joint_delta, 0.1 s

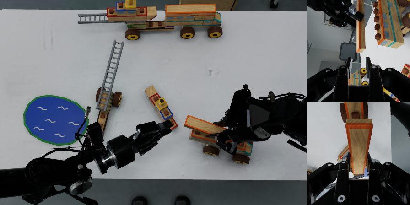R joints 112 -50 -39 107 -91 26 24, 307 -148 183, 8 44 -89, -93 36 10, 31. L joints -53 35 10 -109 13 11 -26, 315 -14 185, 47 -86 -19, -30 5 -95, 29. Camera 166 21 1005, 26 0 -97, -1 -100 0

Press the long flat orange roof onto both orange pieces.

R492449476536424449499469 L467598489459479439569501
